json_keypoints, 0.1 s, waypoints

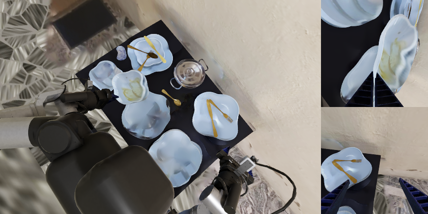R 433 -217 218, 80 14 -59, 14 -99 -4, 103. L 178 361 123, 65 -4 -76, 75 -5 66, 5. Camera 164 -13 1098, 15 19 -97, 78 -62 0
{"right": {"points": [337.6, -233.6, 288.5, 424.6, -156.2, 220.3, 442.1, -278.3, 215.8]}, "left": {"points": [99.4, 366.0, 213.5, 187.4, 360.1, 131.2, 168.3, 361.4, 114.5]}}

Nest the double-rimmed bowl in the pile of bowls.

{"left": {"points": [93.7, 386.6, 220.7, 179.5, 393.7, 136.6, 164.4, 392.7, 123.5]}}
